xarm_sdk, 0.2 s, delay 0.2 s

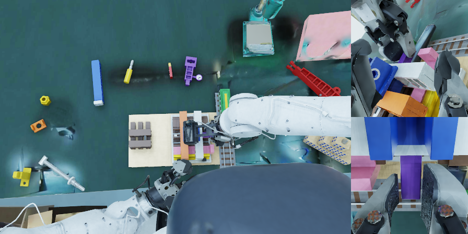R 364 -81 72, 2 24 -97, 100 -4 1, 19. L 245 -3 135, 50 -86 6, -63 -41 -66, 49. Camera 170 52 1050, 26 -2 -97, -7 -100 0
right.set_servo_cartesian([363.9, -81.0, 72.0, 179.5, -14.2, 87.9])
right.set_gripper_position(133)
left.set_servo_cartesian([244.7, -3.0, 134.7, -84.9, -48.3, -153.7])
left.set_gripper_position(343)

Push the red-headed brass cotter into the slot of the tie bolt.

right.set_servo_cartesian([363.9, -80.8, 72.2, 179.5, -14.3, 87.9])
right.set_gripper_position(218)
left.set_servo_cartesian([244.6, -3.0, 134.8, -85.0, -48.4, -153.6])
left.set_gripper_position(349)
